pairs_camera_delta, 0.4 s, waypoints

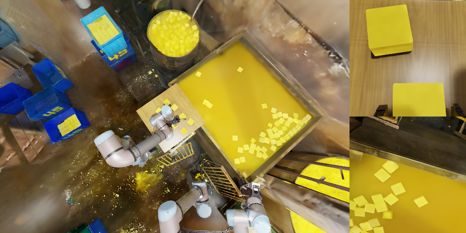R 499 442 947, 28 -26 93, -81 -58 8, 88. L -6 76 1334, 19 42 89, -80 60 -11, 66. Camera 2077, 0 -16 -99

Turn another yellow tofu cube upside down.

L: position x=-35 y=-56 z=-33 rotation rx=+25.5 ry=-20.5 rz=+1.6
